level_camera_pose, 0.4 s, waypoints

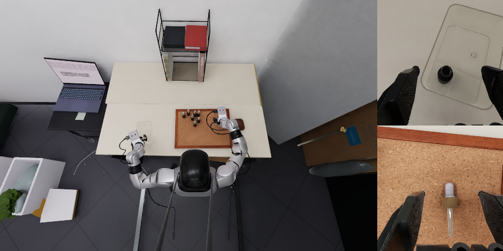R 197 977 425, -6 82 57, 99 0 12, 56. L -330 947 279, -28 69 67, 92 -2 40, 64. Camera 1045, -1 93 36, 100 1 0
R549744356494582557599500512056 L418737320472569567592498540064

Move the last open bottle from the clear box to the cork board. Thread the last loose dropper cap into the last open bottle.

R549744356495583556599498512057 L417738320471569566591499541065
